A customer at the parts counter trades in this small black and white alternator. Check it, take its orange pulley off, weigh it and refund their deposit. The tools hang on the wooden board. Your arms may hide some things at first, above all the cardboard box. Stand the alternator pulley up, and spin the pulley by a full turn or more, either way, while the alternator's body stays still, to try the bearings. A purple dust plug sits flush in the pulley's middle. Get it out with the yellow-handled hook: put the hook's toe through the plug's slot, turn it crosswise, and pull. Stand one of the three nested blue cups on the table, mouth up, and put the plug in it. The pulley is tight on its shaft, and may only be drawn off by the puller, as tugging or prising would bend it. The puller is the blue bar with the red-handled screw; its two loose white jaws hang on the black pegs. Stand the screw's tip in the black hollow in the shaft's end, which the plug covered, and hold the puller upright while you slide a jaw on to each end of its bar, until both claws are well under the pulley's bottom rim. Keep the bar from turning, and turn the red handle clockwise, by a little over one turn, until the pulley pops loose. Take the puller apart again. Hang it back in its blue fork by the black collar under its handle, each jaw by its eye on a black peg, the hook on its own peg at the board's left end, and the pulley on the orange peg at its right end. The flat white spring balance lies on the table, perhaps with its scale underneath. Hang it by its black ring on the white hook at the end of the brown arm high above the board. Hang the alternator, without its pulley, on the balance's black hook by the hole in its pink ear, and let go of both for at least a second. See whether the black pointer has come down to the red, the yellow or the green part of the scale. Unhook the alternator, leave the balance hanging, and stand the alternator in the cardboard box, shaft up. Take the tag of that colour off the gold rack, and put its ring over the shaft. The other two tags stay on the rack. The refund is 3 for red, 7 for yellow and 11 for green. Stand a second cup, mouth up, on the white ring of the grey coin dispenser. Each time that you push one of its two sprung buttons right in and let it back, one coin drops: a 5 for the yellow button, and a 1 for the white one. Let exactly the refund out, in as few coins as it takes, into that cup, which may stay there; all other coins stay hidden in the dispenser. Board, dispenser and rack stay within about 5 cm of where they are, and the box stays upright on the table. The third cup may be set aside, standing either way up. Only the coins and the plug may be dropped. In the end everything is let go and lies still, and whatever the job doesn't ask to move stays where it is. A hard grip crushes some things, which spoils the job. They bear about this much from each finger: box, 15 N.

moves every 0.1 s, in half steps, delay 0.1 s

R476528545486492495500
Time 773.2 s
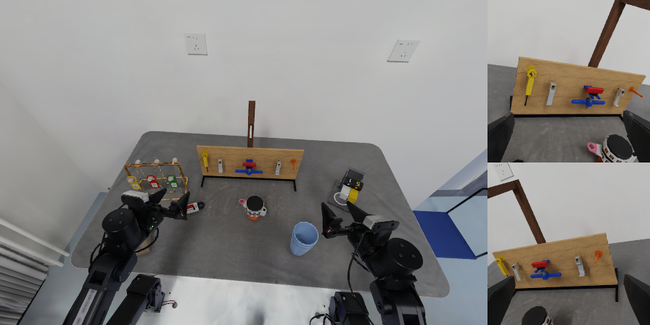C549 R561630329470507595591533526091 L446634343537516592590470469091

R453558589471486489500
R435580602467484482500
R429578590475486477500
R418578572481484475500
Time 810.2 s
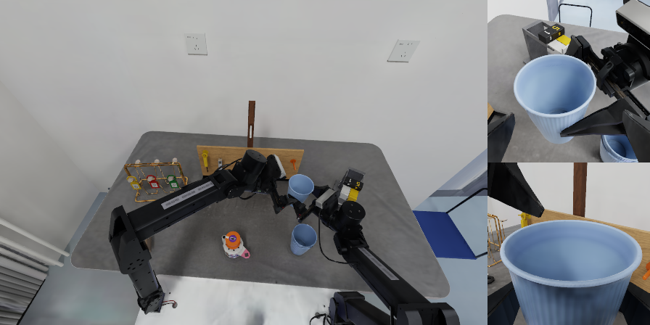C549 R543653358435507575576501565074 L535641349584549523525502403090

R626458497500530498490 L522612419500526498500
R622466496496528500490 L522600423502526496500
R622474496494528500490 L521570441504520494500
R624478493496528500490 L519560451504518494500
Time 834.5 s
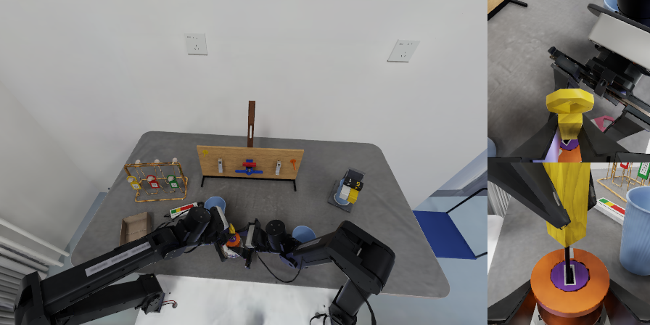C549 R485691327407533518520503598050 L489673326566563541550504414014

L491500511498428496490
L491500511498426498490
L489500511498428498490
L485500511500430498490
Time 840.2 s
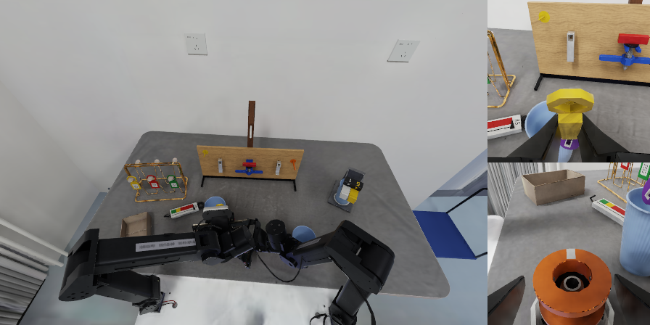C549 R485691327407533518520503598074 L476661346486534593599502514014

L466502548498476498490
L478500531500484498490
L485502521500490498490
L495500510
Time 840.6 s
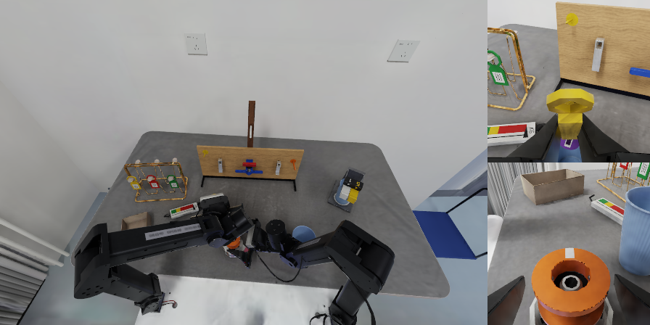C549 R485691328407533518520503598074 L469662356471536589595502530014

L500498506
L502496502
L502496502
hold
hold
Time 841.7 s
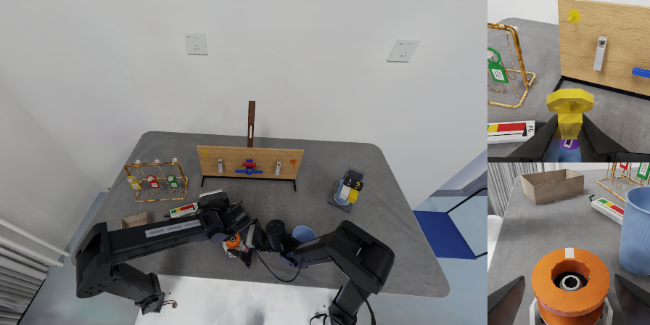C549 R485691328407533518520503598074 L468662358470542586595500533014

L495530520453504486490
L495526516453504488490
L495518514455504488490
L495514514455504488490
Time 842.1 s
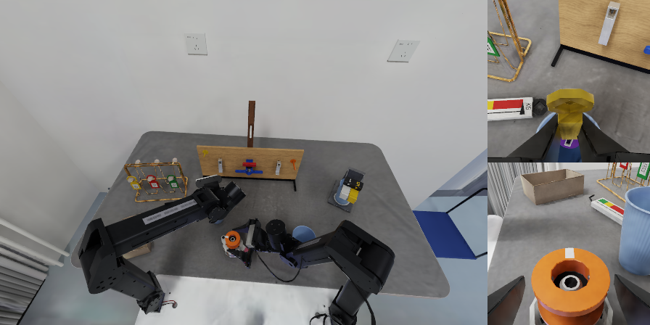C549 R485691328407533518520503598074 L467667364475567570594500533014

L495514512455504488490
L495514510457504490490
L494514508459504490490
L496510506466504492490
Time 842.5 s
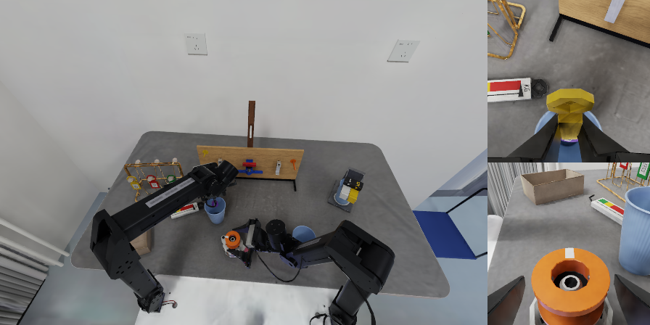C549 R485691328407533518520503598074 L466669367481583553594500533014

L498510504472504491490
L498508500480504495490
L498506500486504497490
L500502498492504500490
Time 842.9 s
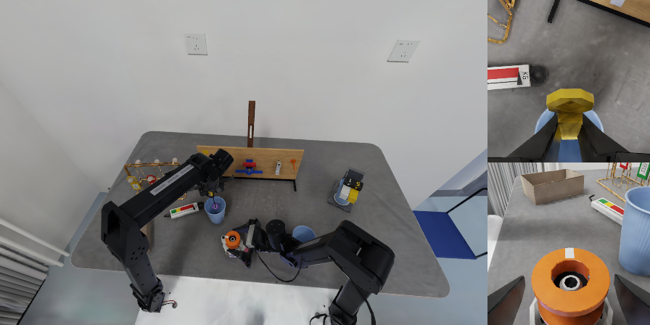C549 R485691328407533518520503598074 L465670369487592536595500533014

hold
hold
hold
hold
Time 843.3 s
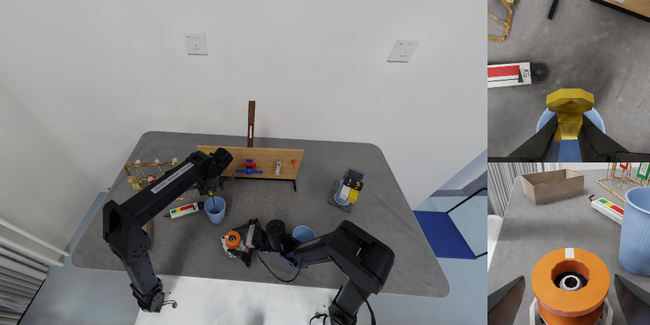C549 R485691328407533518520503598074 L465670368487593534595501532014

hold
hold
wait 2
R532488492 L495480514506504498490
R563478485 L491458528510508495490
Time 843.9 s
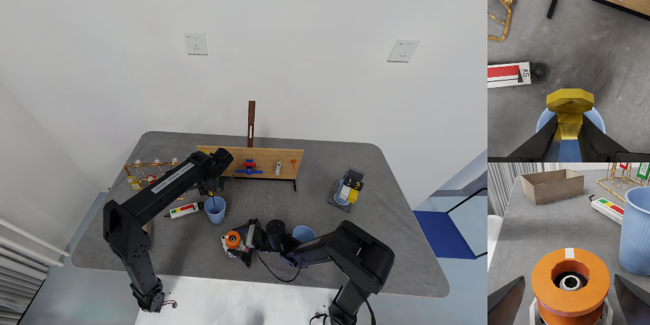C549 R486690328407533518521503598074 L465670368488593534595501531014

R585468482500500498500 L474466575530524496490
R591466481500500496500 L458486612546536498490
R604450495500510492500 L455510631556540503490
R612438506497518490500 L465518630561538509490
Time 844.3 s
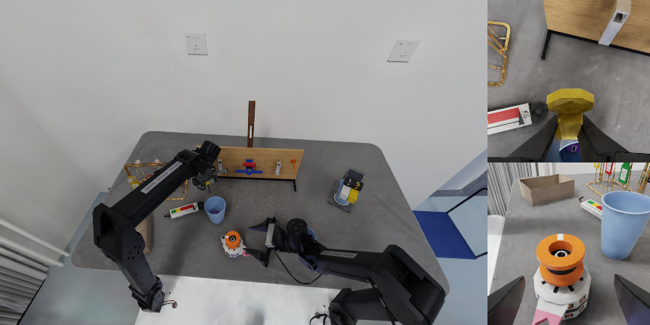C549 R502682326408533523525502597074 L459667382495586551598496517014

R617434512495522490464 L479526603551530511490
R615436512491520490464 L486528583541522510490
R609438510492520494478 L495522554528514507490
R600438507494518498500 L498514534518508503490
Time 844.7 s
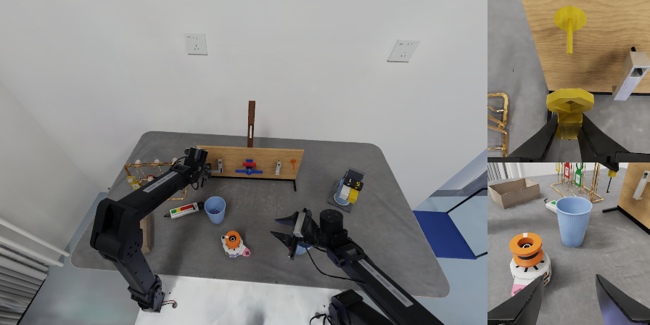C549 R522669331414536537540500592043 L454674397500571571600500501014

R582448502494514500500 L501498520512504501490
R564456501496510502500 L501494512508502500490
R540472498 L500494506
R522480497500502502500 L500496504
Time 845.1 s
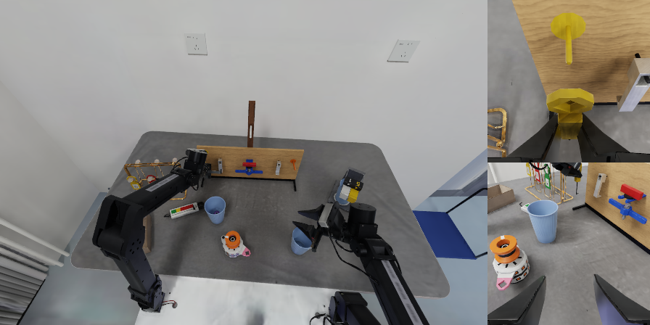C549 R541657334421538548553502585039 L453676401501566575600502497014

R506490494 L500496504
R500492496 L500496504
R498494496 L500496504
R496494496
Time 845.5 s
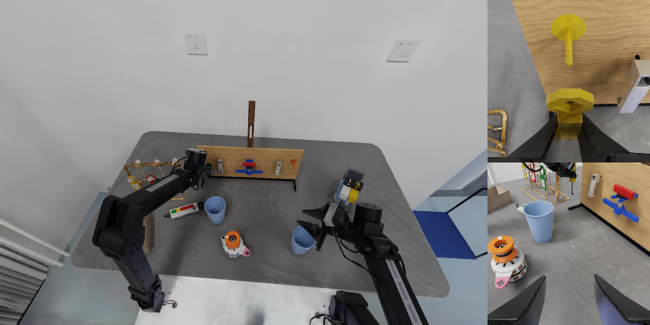C549 R543656334422538549554503584039 L453676401501565576600502497014

R496494496
R496494496
R496496496
hold
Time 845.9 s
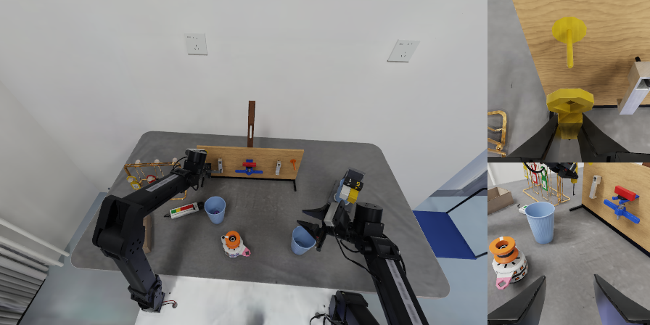C549 R543656333421538549554503584039 L453676402501565576600502497014

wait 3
L500502508
L501504518498498500490
L501506526
L501508528
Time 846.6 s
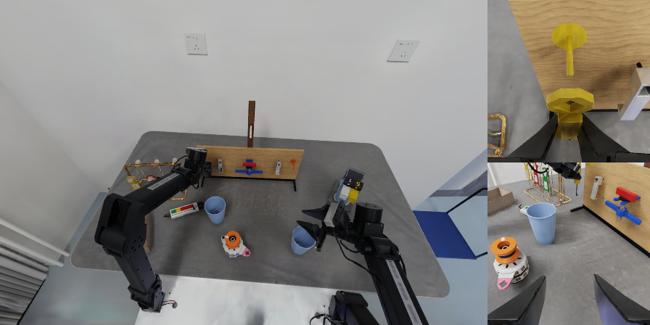C549 R543656333421537548553503585039 L453676404501564577600502498014

L502510530
L502510532
L501512526
L501514522
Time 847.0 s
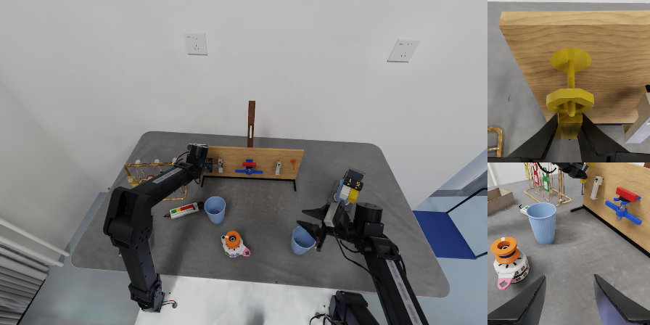C549 R543656333421537548553503585039 L453677410500565576600502498014

L501512512
L500506504
L500506500498500500526
L500506500498498500526
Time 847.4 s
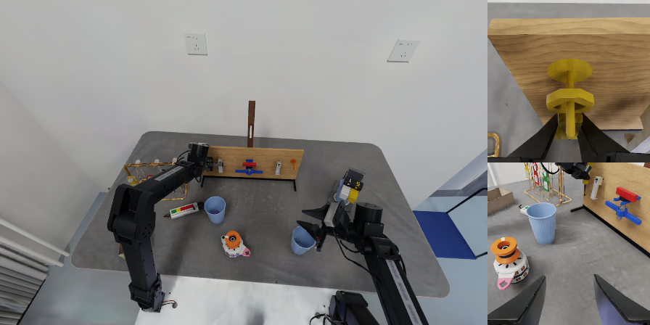C549 R543656333421537548553503585039 L454678412500565576600502498016

L500506500498498500520
L500504500
L500504498
hold
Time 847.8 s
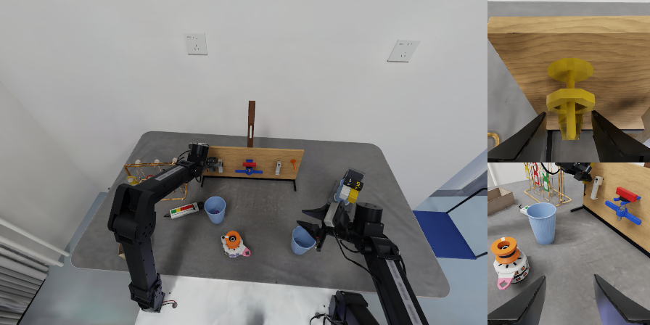C549 R543656333421537548553503585039 L454678412500565576600502498038

hold
hold
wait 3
L499478472
L499454444
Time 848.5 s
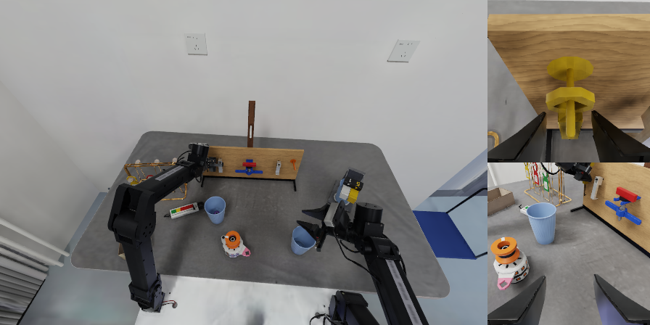C549 R543656333421537548553503585039 L454678411500566575600502499038

L528454416508502504500
L555472403514502505500
L595488411518504505500
L612480430524500503500
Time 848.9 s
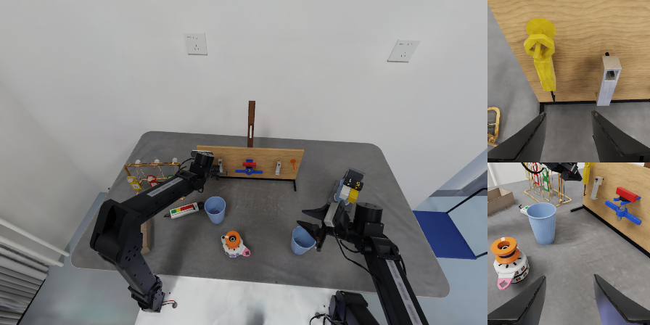C549 R543656333421537548553503585039 L462672395500562578600505496038

L628470455526498499500
L631468471524498499500
L634474491524496497500
L636480501522496495500
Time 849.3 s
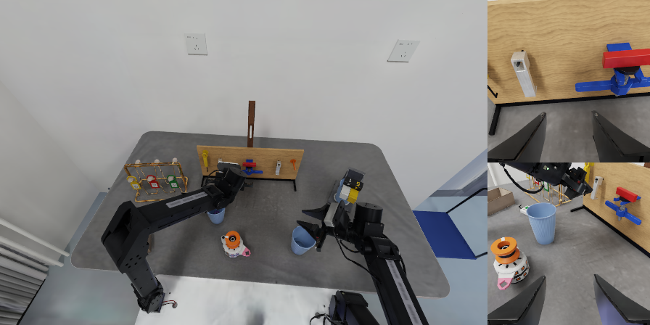C549 R543656333421537548553503585039 L488668386501550586600508494038

L635496515522498493500
L635508523520498493500
L624524532518498493500
L614536536516498493500
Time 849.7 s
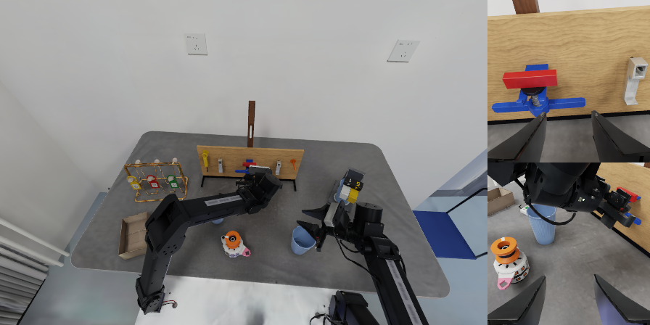C549 R543656333421537548553503585039 L512669388503540591600506494038

L588538533514498493500
L568538530512498495500
L543524522508498498500
L527516515
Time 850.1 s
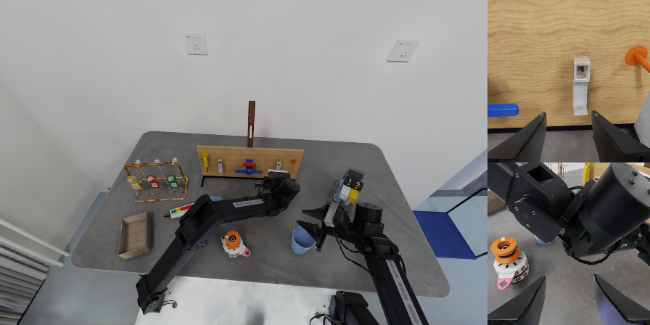C549 R543656333421537548553503585039 L532677395504532595600501495038

L510504507
L502502502
hold
hold
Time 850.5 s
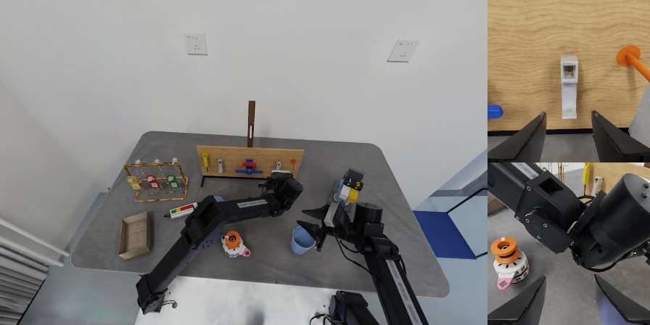C549 R543656333421537548553503585039 L534678396504531595600500496038

hold
hold
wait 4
L503508522
L504514544498500500500
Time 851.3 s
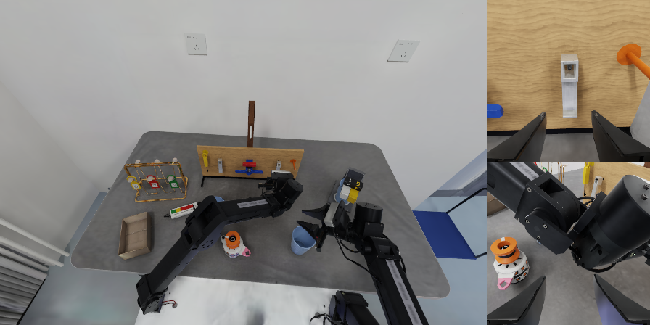C549 R543656333421537548553503585039 L535678396504531595600501496038

L503520548
L498518544
L502514538
L508514532
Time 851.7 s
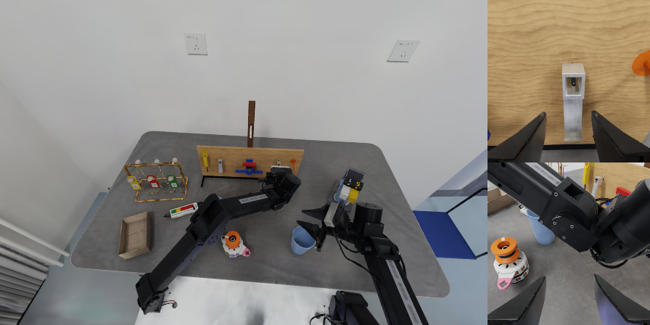C549 R543656333421537548553503585039 L534681405502531595600501497038

L503510520498502500462
L501506510498502500462
L502500502498502500476
L504500500500502498486
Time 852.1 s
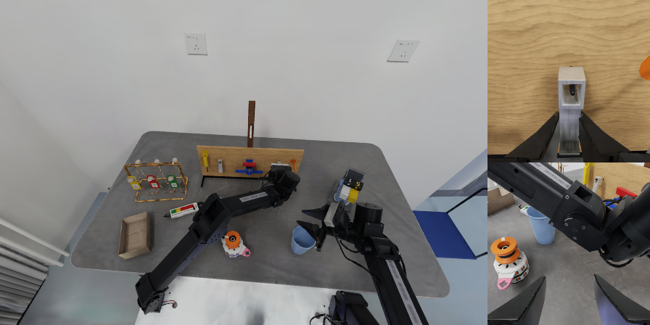C549 R543656333421537548553503585039 L535683408502532595600502497016

L502500502500502498486
L504500502500502498486
hold
hold
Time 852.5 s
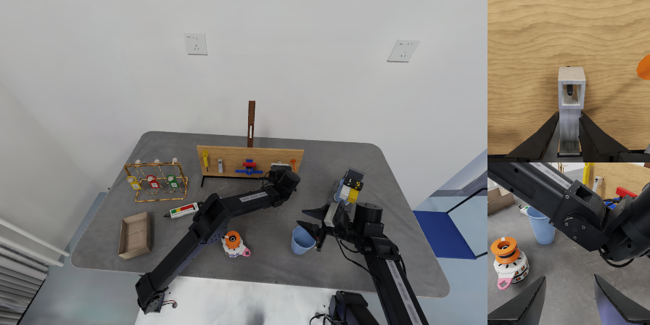C549 R543656333421537548553503585039 L535683408503532595600501496016

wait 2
L499492484
L498486468
L497484446
L499482434
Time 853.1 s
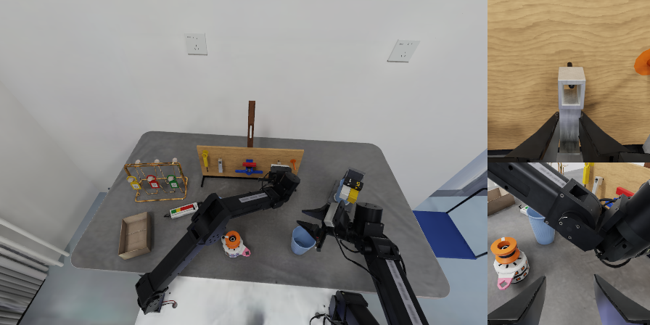C549 R543656333421537548553503585039 L535682405504532595600502495016

L491476414496520496490
L481468399490540493490
L478452389489564487490
L478446385489580483490
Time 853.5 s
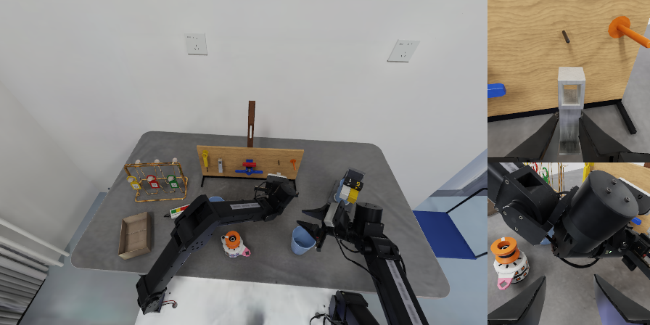C549 R543656333421537548553503585039 L532681390515537592599502483016

R466484498500468498500 L480450381495590482490
R434470493498438494500 L480452379503594482490
R413464487500420500500 L480452377511594481490
R413466481500420504500 L479450373517594479490
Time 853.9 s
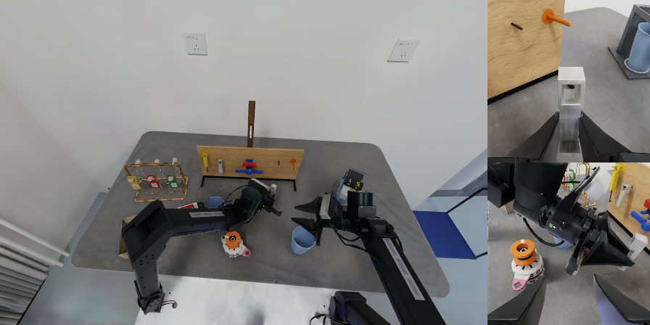C549 R535651334412539527531503595039 L526673364567537564572489431016

R447482483500450504500 L479448375521592477490
R481494485500480504500 L478450377525588477490
R500500492 L480456395525574479490
R500498496 L481464411523562481490
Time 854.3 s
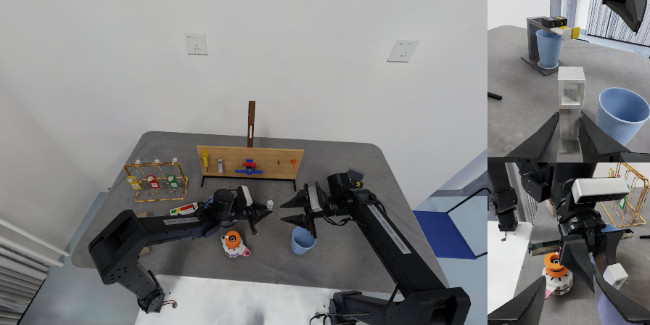C549 R526648333407537502504503600039 L521665341595522521524491403016

L485474439517542485490
L490480456511528489490
L495486476508514494490
L495490488504506496490
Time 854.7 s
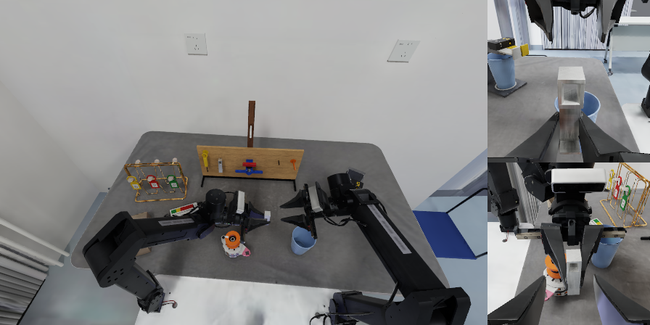C549 R526648332407537502503503600039 L518662331599514499500499400016

L496492494
L498494494
L498494494
L498494494
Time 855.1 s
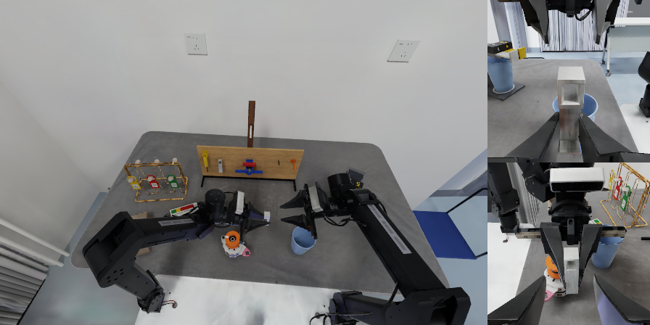C549 R526648332407537502503503600039 L518662331599513498498500400016

L498496496
L500498498
hold
hold
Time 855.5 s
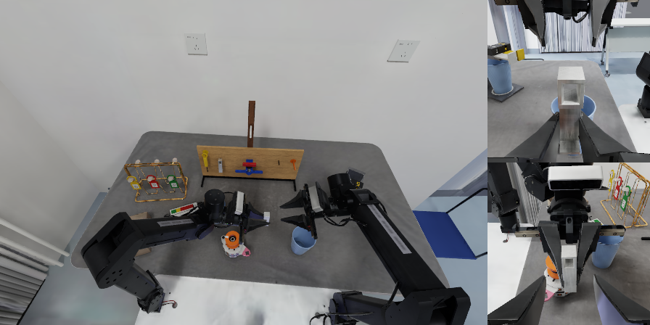C549 R526648332407537502503503600039 L518661330599512497497501400016

R478510501504500498500
R456522502
R452522509506502496500
R459518514504504498500
R465514512
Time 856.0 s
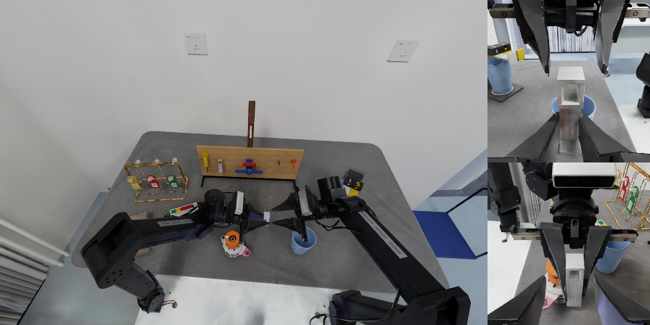C549 R519652331407537500501501600039 L518661330599512497497500400016

R466514510
R480508509502504498461
R493502510502504498461
R498502508502504498476
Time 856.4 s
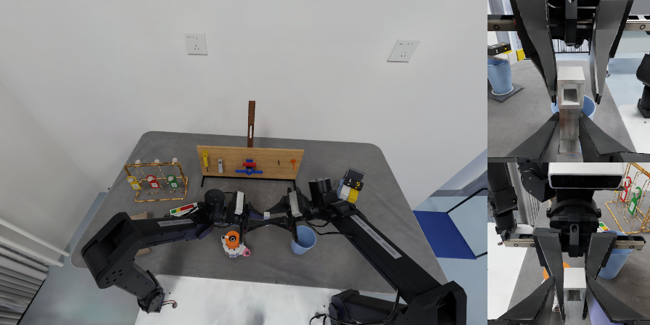C549 R514653332407537501501501600020 L518661330599512497497500400016

R498500504502502498485
R500500504502502498485
R500502506502504498485
R500502504
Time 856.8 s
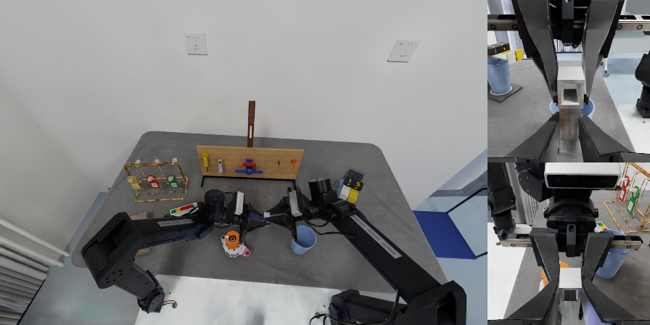C549 R514654332407537501502501600016 L518661330599512497497500400016

R500500504
R500500504
hold
hold
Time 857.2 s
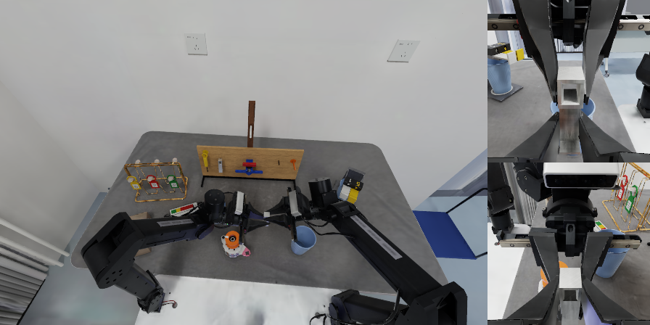C549 R514654332407537502503501600016 L517661330599512497497500400016

L500498500500500500524
L500498500500500500524
L500500498500500500519
R500498496
R500496496
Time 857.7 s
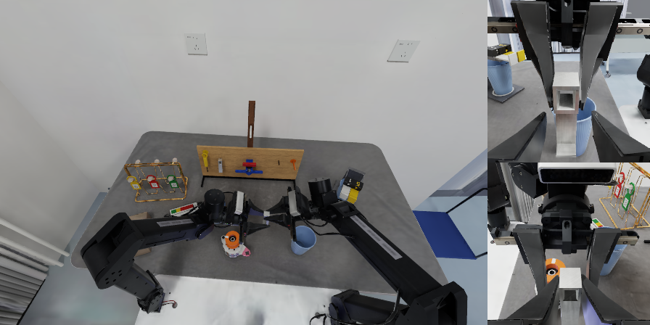C549 R514654333408539504504500600016 L518661330599512497497501400038

R500496496
R500498496
L466498502
L432492504
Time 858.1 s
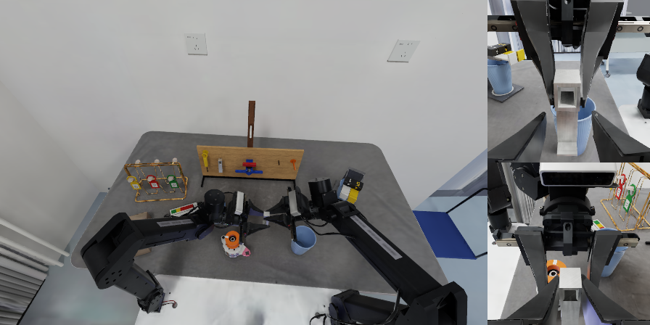C549 R513654333408538503503500600016 L517661330599512497497501400038

L432494538488476509540
L447502567479454519540
R497530486500504498490 L471514596471430526528
R497558474500510496490 L484518609469420526509
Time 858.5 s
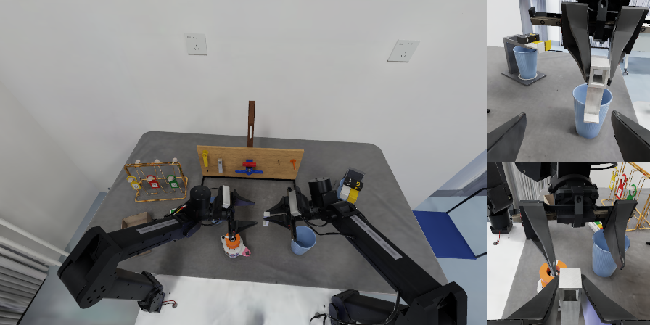C549 R514654332407538503503500600016 L506659339597519516517494402075

R497574472498518496490 L490520613471414524500
R495572478500522498490 L488518617475412523500
R495568480502522502490 L486518619481410521500
R495562484502522504490 L482516619487408521500
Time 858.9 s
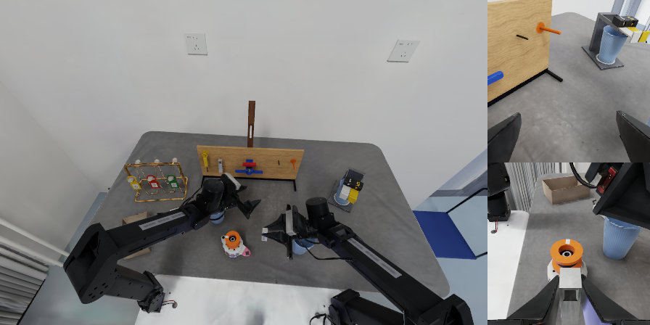C549 R513669324409540509511502599016 L506662361572537558566486426080

R495548490502520506490 L480516613495410518500
R498536494502518506490 L478514609503412518500
R498522500502514506490 L479510591507426516500
R498512502502510504490 L480508575509438514500
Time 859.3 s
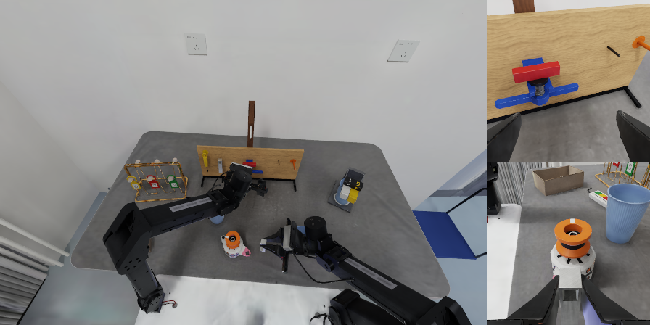C549 R512678320409538516519503598016 L505664381533545583594493466080

R498502506504508502490 L485504551509458510500
R500500506502506500490 L490506533506472506500
R502498508 L493502514502486504500
R502500506 L496502506500494502500
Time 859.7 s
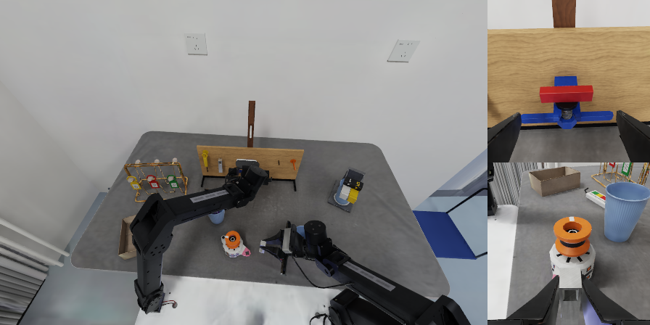C549 R512680320409537519522503598016 L502665392504541591600501496080

R500500506
R500500506
R500500506
hold
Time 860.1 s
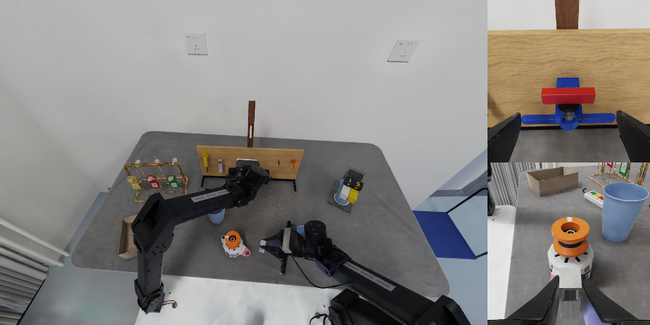C549 R512680320409537520523503597016 L502665393503541591600501497080

hold
hold
hold
hold
